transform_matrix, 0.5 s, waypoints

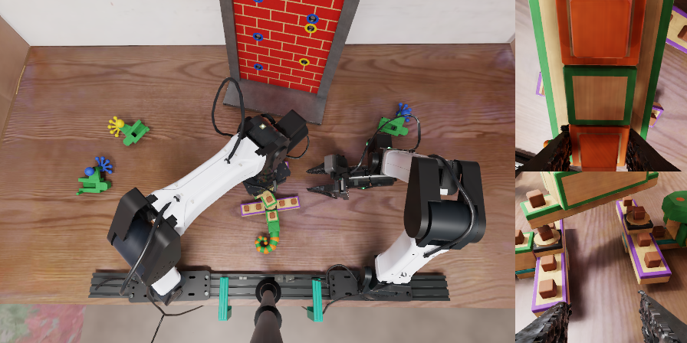R 262 -115 69, 4 94 -35, 100 -5 0, 43. L 232 13 136, -1 -2 -100, 45 -89 1, 30. Camera 0 21 873, 34 1 -94, 0 -100 -1
right matrix: 0.020 0.999 0.043 0.262 0.346 -0.048 0.937 -0.115 0.938 -0.004 -0.347 0.069; gripper: 0.043
left matrix: 0.893 0.451 -0.007 0.232 0.451 -0.893 -0.017 0.013 -0.014 0.011 -1.000 0.136; gripper: 0.030

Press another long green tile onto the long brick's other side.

right matrix: 0.020 0.999 0.043 0.262 0.347 -0.047 0.937 -0.115 0.938 -0.004 -0.347 0.069; gripper: 0.044
left matrix: 0.905 0.422 -0.060 0.232 0.421 -0.907 -0.024 0.004 -0.064 -0.004 -0.998 0.123; gripper: 0.020
